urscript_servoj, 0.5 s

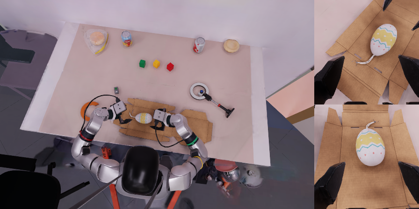R joints -47 -39 30 -13 19 47 55, 296 -5 66, 16 76 -63, 99 -14 7, 84. L joints -33 64 -7 -18 -36 56 -54, 304 135 103, 37 -65 -67, -86 -50 2, 84. Camera 2 -39 1057, 36 2 -93, 10 -99 2
servoj([-0.8236, -0.6802, 0.5288, -0.2220, 0.3370, 0.8152, 0.9667]) # right
rq_move(0) # right
servoj([-0.5776, 1.1114, -0.1250, -0.3072, -0.6291, 0.9773, -0.9342]) # left
rq_move(0) # left

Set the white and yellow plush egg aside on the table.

servoj([-0.8730, -0.5594, 0.6150, -0.0750, 0.2785, 0.7453, 0.9411]) # right
servoj([-0.5767, 1.1132, -0.1237, -0.3072, -0.6267, 0.9744, -0.9353]) # left
